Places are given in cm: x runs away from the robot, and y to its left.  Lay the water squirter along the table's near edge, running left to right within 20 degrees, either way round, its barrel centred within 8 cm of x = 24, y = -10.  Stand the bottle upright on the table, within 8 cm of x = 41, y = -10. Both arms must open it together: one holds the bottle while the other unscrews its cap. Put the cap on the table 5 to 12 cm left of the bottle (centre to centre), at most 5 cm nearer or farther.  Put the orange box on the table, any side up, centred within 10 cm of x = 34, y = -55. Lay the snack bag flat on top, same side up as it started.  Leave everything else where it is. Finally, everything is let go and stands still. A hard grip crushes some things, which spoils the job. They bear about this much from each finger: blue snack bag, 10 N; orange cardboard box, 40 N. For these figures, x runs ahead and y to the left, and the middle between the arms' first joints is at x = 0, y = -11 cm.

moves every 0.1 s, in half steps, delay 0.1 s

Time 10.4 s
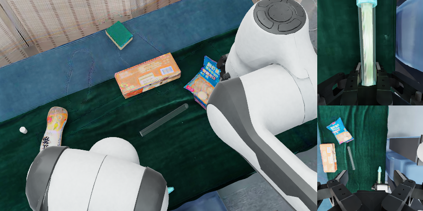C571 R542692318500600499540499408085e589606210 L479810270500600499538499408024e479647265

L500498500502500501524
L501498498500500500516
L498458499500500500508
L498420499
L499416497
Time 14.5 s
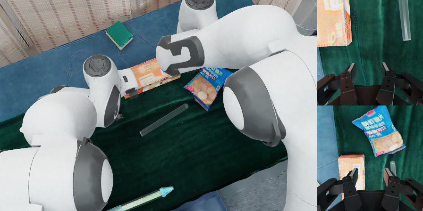C571 R523774381498600499541499409049e553631303 L465794351502600501541500409048e457650268

R486558546499500502500 L494500557
R488552541 L496498553
R489544534 L499498546
R489534528 L497500536
R493520516 L500500520
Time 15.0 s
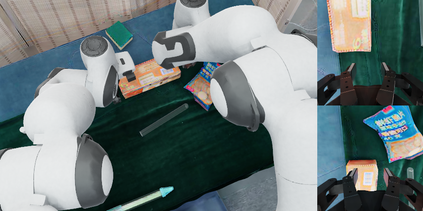C571 R521786390498600499541500409049e550644311 L462794363503600501541500409048e456658271

R494516513 L501500516
R496516514 L501498516
R495520515 L500500520
R496518514 L501500516
R496512509 L500500513
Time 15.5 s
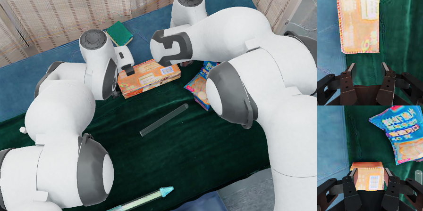C571 R520790394498600499541500409049e549649313 L462793367503600501541500409048e456661272

R496510509 L500500513
R496514509 L502500514
R498516510 L503500512
R499510506 L503500508
R499504502 L503498503
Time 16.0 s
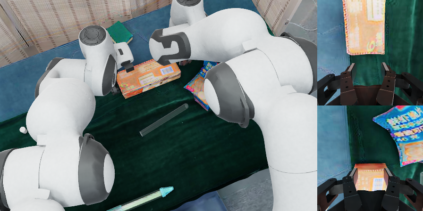C571 R519793396498600499541500409049e549652314 L461793369503600501541500409048e456663272

hold
hold
hold
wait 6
R506508505501500503500 L497508501
R511516509 L495518502
